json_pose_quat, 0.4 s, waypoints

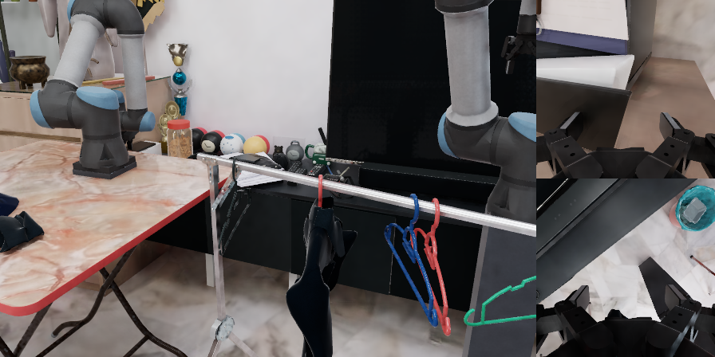R 330 -598 1052, -2 1 -100, -65 -76 0, 85. L 451 866 634, 35 19 -92, -94 6 -34, 85. Camera -1228 -404 1229, 89 32 -33, 34 -94 0
{"right": {"position": [0.330, -0.598, 1.052], "rotation": [0.003, -0.937, 0.349, 0.012], "gripper": 0.085}, "left": {"position": [0.451, 0.866, 0.634], "rotation": [0.196, -0.684, 0.701, -0.053], "gripper": 0.085}}

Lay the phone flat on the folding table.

{"left": {"position": [0.447, 0.866, 0.641], "rotation": [0.194, -0.684, 0.702, -0.050]}}
